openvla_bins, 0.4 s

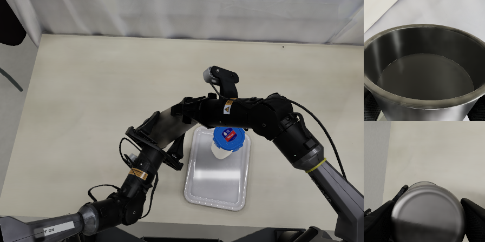R 14 -21 644, -64 -3 76, 76 10 64, 65. L -35 14 694, 42 -79 44, -72 -58 -37, 79. Camera 912, 0 -34 -94

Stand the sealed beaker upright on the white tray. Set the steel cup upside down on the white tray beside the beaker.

129 128 127 128 128 128 102 128 128 128 128 128 128 255
